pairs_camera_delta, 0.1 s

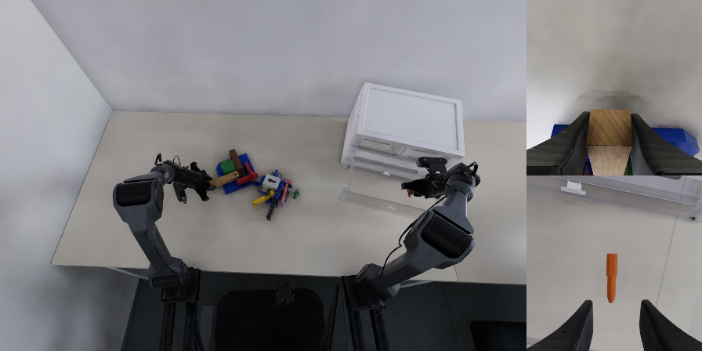R 526 54 927, 2 22 97, 100 8 -4, 32. L -205 36 1071, 47 22 86, -39 -82 43, 26. Camera 992, -1 -46 -89

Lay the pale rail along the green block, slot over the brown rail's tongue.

R: position x=+0 y=+0 z=+0 rotation rx=+0.0 ry=+0.0 rz=-0.1 grip=-1 | L: position x=+0 y=+0 z=+0 rotation rx=+0.0 ry=+0.0 rz=+0.1 grip=+13
